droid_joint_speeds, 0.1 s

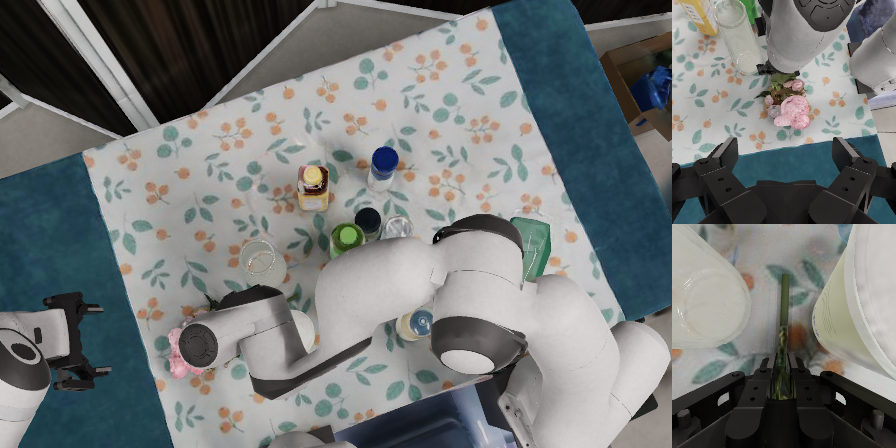R joints 31 40 35 -110 -44 126 124, 298 240 24, 13 -24 -96, -97 -24 -7, 10. L joints 3 -20 37 -130 -6 95 89, 311 463 321, -7 -43 -90, -99 11 2, 85. Camera 156 137 1591, 17 -6 -98, -30 -95 1

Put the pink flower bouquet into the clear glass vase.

[-0.02, -0.05, 0.03, -0.02, 0.04, -0.03, -0.02, 1.00, 0.00, 0.00, 0.00, 0.00, 0.00, 0.00, 0.00, 0.00]
